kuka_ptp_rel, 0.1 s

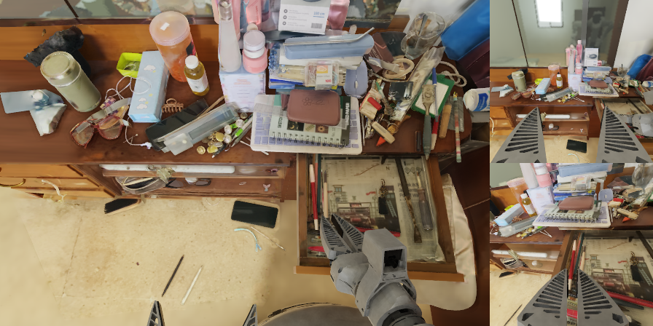R joints -70 25 -21 -115 -22 -53 2, 510 54 71, 72 24 -66, 18 -97 -16, 17. L joints 128 -4 -8 -164 -6 17 -5, 338 266 269, 93 2 -37, 2 -100 1, 119. Camera 370 192 717, 38 7 -92, 5 -100 -5

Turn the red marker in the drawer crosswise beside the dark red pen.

R: PTP_REL {A1 0.01, A2 -0.02, A3 -0.03, A4 0.17, A5 1.23, A6 0.27, A7 -1.08}
R: GRIP(17.8)
